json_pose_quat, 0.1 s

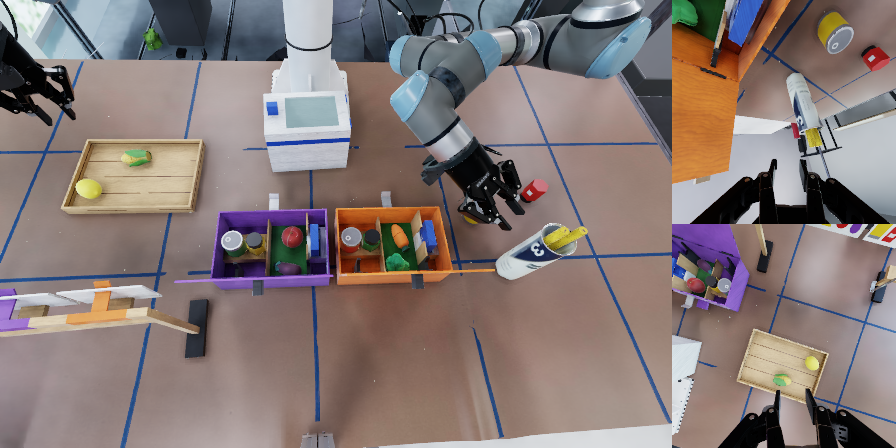R 349 -508 296, 1 0 -100, 32 -95 1, 40. L 607 374 274, 60 67 -44, -65 73 21, 40. Camera 850 -8 793, -43 7 -90, 7 100 5
{"right": {"position": [0.349, -0.508, 0.296], "rotation": [0.003, 0.987, 0.163, 0.002], "gripper": 0.040}, "left": {"position": [0.607, 0.374, 0.274], "rotation": [0.456, -0.249, 0.810, 0.271], "gripper": 0.040}}

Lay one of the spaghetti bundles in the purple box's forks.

{"right": {"position": [0.350, -0.508, 0.296], "rotation": [0.002, 0.987, 0.163, 0.002]}, "left": {"position": [0.593, 0.429, 0.332], "rotation": [0.544, -0.301, 0.733, 0.275]}}
